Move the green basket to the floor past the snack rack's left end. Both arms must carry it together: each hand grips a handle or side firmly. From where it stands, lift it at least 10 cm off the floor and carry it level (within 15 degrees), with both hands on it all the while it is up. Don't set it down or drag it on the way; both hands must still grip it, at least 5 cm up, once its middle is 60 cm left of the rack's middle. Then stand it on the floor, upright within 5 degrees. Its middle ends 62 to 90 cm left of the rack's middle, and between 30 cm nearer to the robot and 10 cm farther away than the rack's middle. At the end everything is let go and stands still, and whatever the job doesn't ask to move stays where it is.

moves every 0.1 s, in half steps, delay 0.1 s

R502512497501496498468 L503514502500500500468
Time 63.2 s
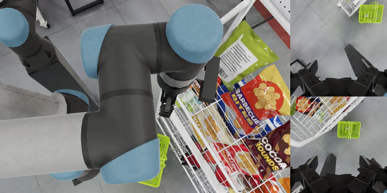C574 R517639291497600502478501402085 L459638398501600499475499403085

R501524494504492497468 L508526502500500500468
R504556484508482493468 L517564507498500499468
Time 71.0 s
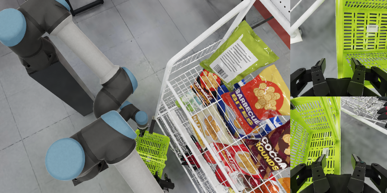C574 R529891228500575567594522476053 L499892300503599486475487404053

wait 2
R500500500500498500460 L499500502500500500460
R500500500500498500460 L499500502500500500460
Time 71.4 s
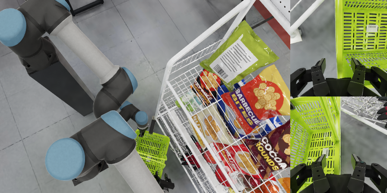C574 R529891228500575567595522476053 L499892300503599486475487404053

R500500500500500500460 L499500502500500500460
hold
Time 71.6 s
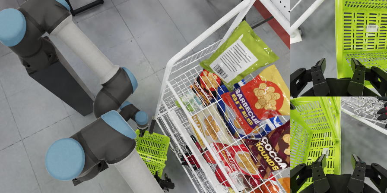C574 R529891228500574567595522476039 L499892301503599486475487404040

R501500498500500500461 L502500501500500500460
R501500498500500500475 L502500501500500500475
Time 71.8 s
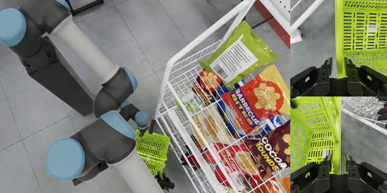C574 R529891229500574567595522476014 L499892300503599486475487404014

R501500498500500500487 L502500501500500500486
R501500498500500500487 L502500501500500500485
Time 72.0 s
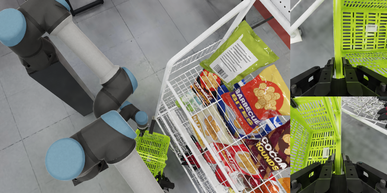C574 R529891229500574567595522476013 L499892301503599486475487404014

R501500498500500500487 L501500503500500500485
hold
hold
hold
hold
L500500500
hold
R501498498
L500498500
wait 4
R502498497
R502498497
R502498497
R502498497
R502498497
R502498497
R502498497
R502498497
hold
R501484498 L498486499
R498470499 L496472500
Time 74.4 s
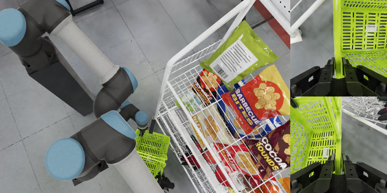C574 R529891229500574567595522476013 L499892301503599486475487404014

R490436506500496500490 L476438503500494500490
R481408514500492500490 L458408506500490500490
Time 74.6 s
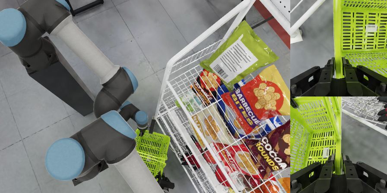C574 R529887229499574567595522476013 L498889301503599486476487404014

R470382522500486500490 L435382510500486500490
R461366529498482499490 L418366512500484500490
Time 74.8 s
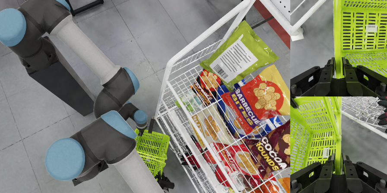C574 R528883230498574567595522478013 L496884301503599486478487403014

R462368527498484499490 L421366511500484500490
R466374524498486499490 L428372510500486500490
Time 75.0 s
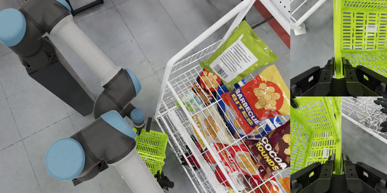C574 R525873232495574567596522482013 L490874302504599486482487403014

R474398518500490500490 L448398508500490500490
R485420510500494500490 L466420504500494500490
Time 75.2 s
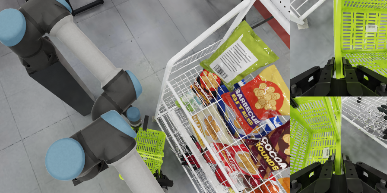C574 R523866234494574567596522484013 L486867303504599486484487402014

R493448505 L480448503
R497468501 L488470500
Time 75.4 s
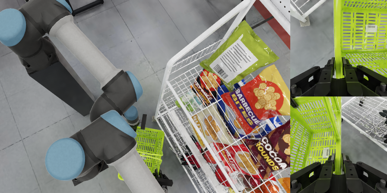C574 R522863234493574567596522485013 L485864303504599486485487402014

R500484500 L493484501
R501492498 L496492500
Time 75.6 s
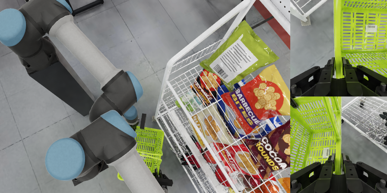C574 R522861234493574567596522485013 L485863303505599486485487402014

R501496498 L498496499
hold
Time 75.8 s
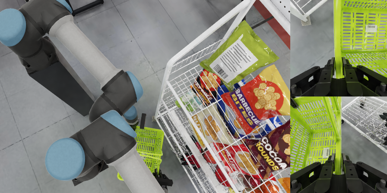C574 R522861234493574567596522485013 L484862303505599486485487402014

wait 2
R488504505 L488504509
R473508512498502499490 L479508518500504500490
R445514529498506499490 L460516539500508500490
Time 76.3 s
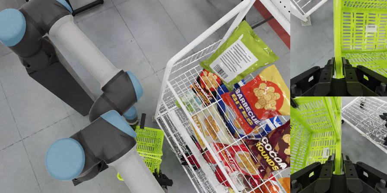C574 R521861234493574566596522485013 L484862303505599486485487402014

R421522548500510500490 L441524561500510500490
R393530578500512500490 L420532595501514503490
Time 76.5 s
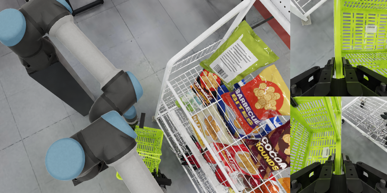C574 R518862236494575566596521484013 L482863305505599486484487402014

R374534604500514500490 L406538624501516503490
R373536638500514500490 L405540655501514503490
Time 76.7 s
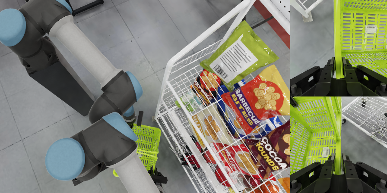C574 R512864240496575566596521481013 L478865310504599486481487403014

R376536665502514501490 L406540681502514501490
R399532682502514501490 L424538695502512501490
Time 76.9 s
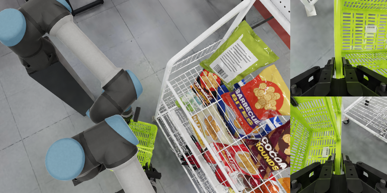C574 R504866248498575566595521479013 L472867320503599486478487403014

R418530693502512501490 L439534704502512501490
R442524692502512501490 L461528702502510501490
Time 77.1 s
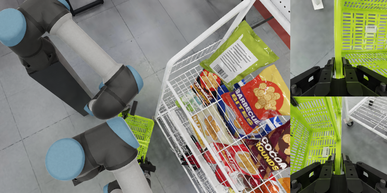C574 R497869262500575566595521475013 L468869334503599486474487404014

R457520689500512500490 L476526700500510500490
R468516681500512500490 L491522694500512500490
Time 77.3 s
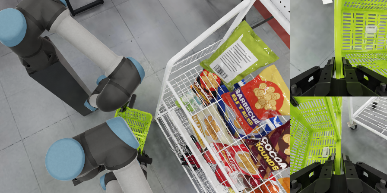C574 R495870270502575567594521474013 L467870343503599486473487405014

R476512674500514500490 L501518688499512502490
R479510665500514500490 L509516677499514502490
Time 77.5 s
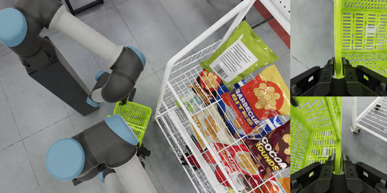C574 R493871281503575566593521471013 L467871355503599486471487405014

R481510654502516501490 L516514669501516503490
R481508638500516500490 L518510652502516501490
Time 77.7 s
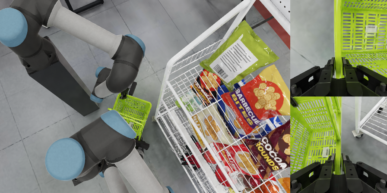C574 R492871291505575566592522469013 L468872365502599485468487406014

R479506624500516500490 L521508640502516501490
R479504607500516500490 L521506624500516500490
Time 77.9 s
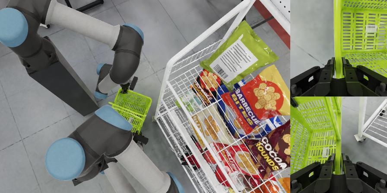C574 R491872301507575566591522465013 L469873376501599486464487408014

R479502596500516500490 L521504610500516500490
R480502585501514498490 L519504598500514500490
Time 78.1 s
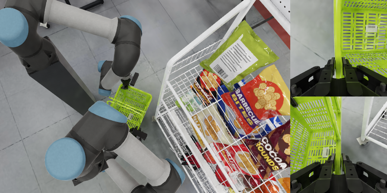C574 R490872305509575565590522462013 L470873381500599485462487409014

R481502576501514498490 L518502590500514500490
R482500570501514498490 L517502580501512498490
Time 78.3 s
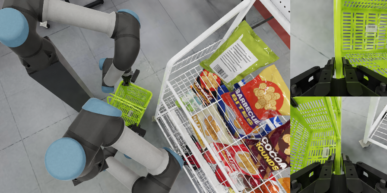C574 R488872311512575565589522459013 L471873388500599485458486410014

R482500565501512498490 L517502576501512498490
R482500561501512498490 L515502572501512498490
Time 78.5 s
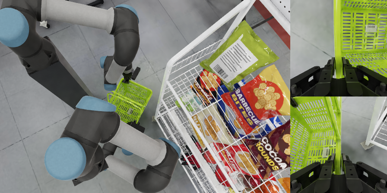C574 R488872314513575565588522457013 L472873391500599485456486411014

R481500558502512501490 L517500569501512498490
R480500557502512501490 L515500568503512499490
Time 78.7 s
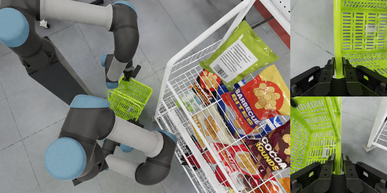C574 R487872318515575565587522455013 L473873395499599485454486412014

R480500557502512501490 L516500566503512499490
R478500556500512500490 L516500566503512499490
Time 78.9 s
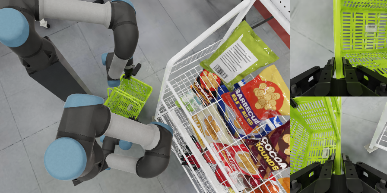C574 R486872321516575564586522453013 L473873398499599485452486413014

R476502555500512500490 L516500566502512501490
R474502559500514500490 L517500569500512500490
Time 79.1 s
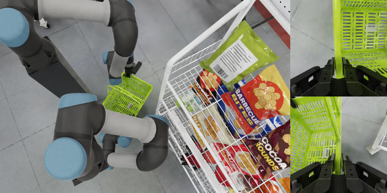C574 R485872325518575564585522451013 L474874402499599485450486414014

R471502560500514500490 L516500571500512500490
R469502565500514500490 L518498574501514498490
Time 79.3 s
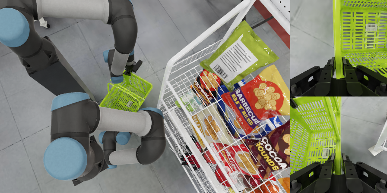C574 R483872328519575563583522449013 L474874406498599485448486416014

R467500568500516500490 L519498577501514498490
R464500574502516501490 L520498584501516498490
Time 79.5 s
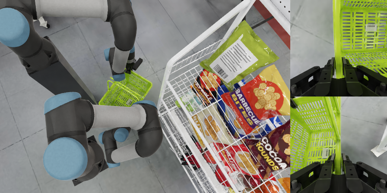C574 R482872332521575563582521447013 L475874410497599485446486417014

R463500580502518501490 L521498590501518498490
R457502590502520501490 L522500597501520498490
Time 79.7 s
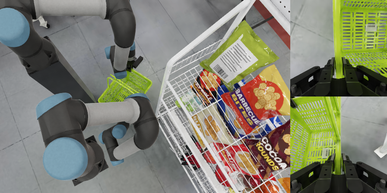C574 R479872338524575562579522443013 L476874415497599485442486420014

R455504598502522501490 L522500604501520498490
R448508611501524498490 L523504616501522498490
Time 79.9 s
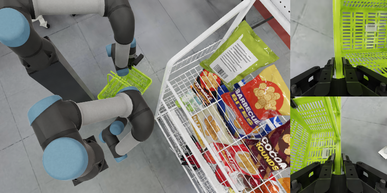C574 R478872342525575561578522441013 L476874420496599485440486421014

R443512619501526498490 L523508623501524498490
R442528617501524498490 L523524620501524498490
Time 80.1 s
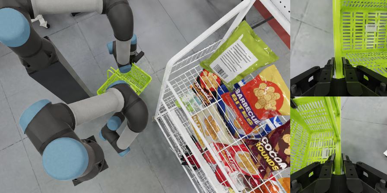C574 R475873349529575560575521437013 L477875426495599485436486424014

R442544612502522501490 L522540613501522498490
R455564585502518501490 L516562587501518498490
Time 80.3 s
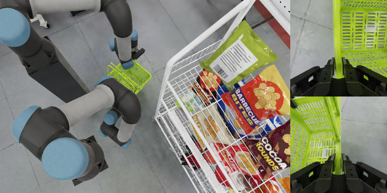C574 R471875358533575558571521433013 L479877435495599486432486428014

R465580558500512500490 L509578562501512498490
R475584532500508500490 L505582537501508498490
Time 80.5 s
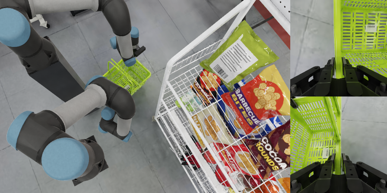C574 R469878362534574558569522431013 L479880439495599486430486430014

R483582514 L503580520
R489570503 L501568510
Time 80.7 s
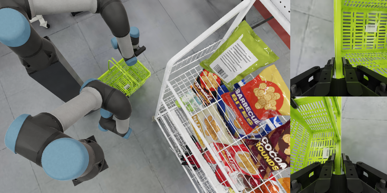C574 R469883364535574557568522430013 L480885441495599486429487431014

R490560497 L502558505
R492544493 L501540503
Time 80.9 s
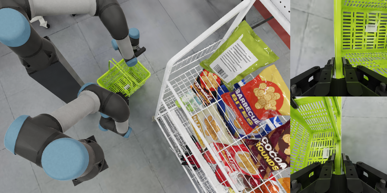C574 R468887364536574557568522430013 L480889441495599486429487431014

R492530493 L500526500
R493518492 L500516500
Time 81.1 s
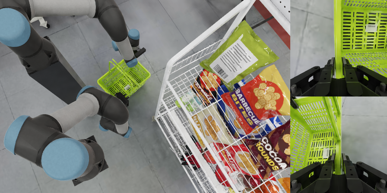C574 R468889365536574557568522430013 L480891441495599486429487431014

R493512492 L500508500
R493508492 L500506500
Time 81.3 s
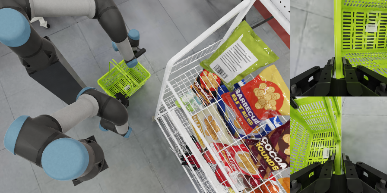C574 R468890365536574557568522430013 L480891441495599486429487431014

R493508492
R493506492
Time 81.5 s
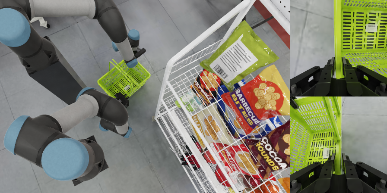C574 R468890364536574557568522430013 L479892441495599486429487431014

R495506493
R495504493
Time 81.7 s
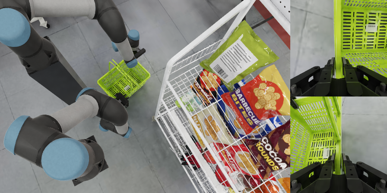C574 R468890364535574557568522430013 L479892441495599486429487431014

R497504494 L503498502
R497502496 L505498503
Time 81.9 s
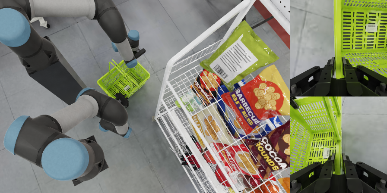C574 R468890364535574557568522430013 L479892441495599486428486432014

R497502496 L504496505
R497502496 L504496505
R497502496 L504496505
R500502496 L504496505
R500502496 L504496505
R500502496 L504496505
R500502496 L504496505
R500502496 L504496505
R500502496 L505496503
R500502496499500502540 L505496503500500500540
R500500496499500502540 L504494505500500500540
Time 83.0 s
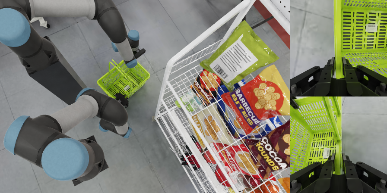C574 R468890364535574557568522430013 L479892441495599486428486432014

R501494494499500502540 L506488506500500500540
R501486494499500502540 L506480506501500498540
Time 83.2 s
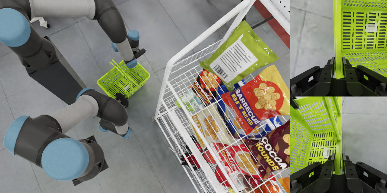C574 R467890364535574557568522430024 L479892441494599486428486432023

R506466494500500500540 L510462508501500498540
R510448494500500500526 L510444508501500498525
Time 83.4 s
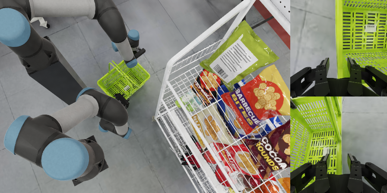C574 R467889362535575557567522430052 L479891441495599486428486432054

R515426494501500498512 L513424510500500500511
R517412494501500498511 L513410510500500500509
